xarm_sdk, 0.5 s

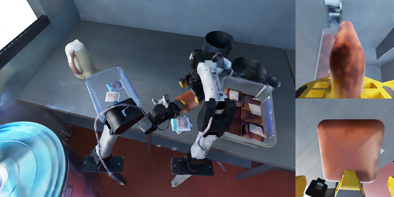R 323 -219 202, 4 1 -100, -82 -58 -4, 93. L 298 -191 127, 57 -82 -3, 2 -3 100, 16. Camera -179 -20 890, 56 3 -83, 3 -100 -1
right.set_servo_cartesian([322.7, -219.0, 202.4, -177.9, -1.0, -54.9])
right.set_gripper_position(842)
left.set_servo_cartesian([298.2, -191.3, 127.0, 91.9, 0.1, 34.9])
left.set_gripper_position(144)

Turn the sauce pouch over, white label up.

right.set_servo_cartesian([320.6, -219.1, 214.4, -177.5, -1.3, -54.9])
right.set_gripper_position(850)
left.set_servo_cartesian([298.6, -192.0, 126.9, 92.3, -19.9, 34.7])
left.set_gripper_position(97)
